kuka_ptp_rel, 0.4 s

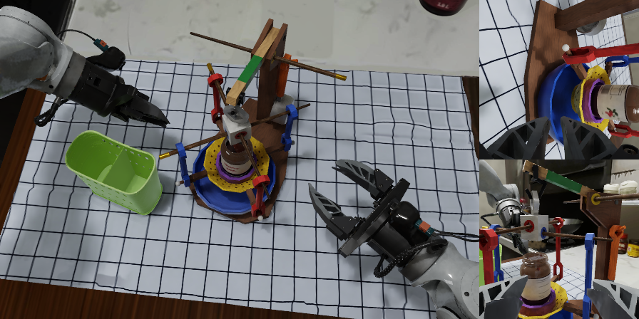R joints -122 -13 75 -122 52 -32 8, 348 -126 191, 64 77 0, 77 -64 -1, 54. L joints -19 -56 69 -66 -127 39 -57, 464 158 127, -6 -76 -64, -26 -61 75, 9. Camera 88 -12 806, 42 3 -91, 8 -100 0

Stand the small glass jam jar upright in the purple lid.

R: PTP_REL {A1 -1.42, A2 1.34, A3 0.69, A4 -0.13, A5 0.39, A6 -1.31, A7 -0.59}
R: GRIP(53.2)
L: GRIP(7.6)
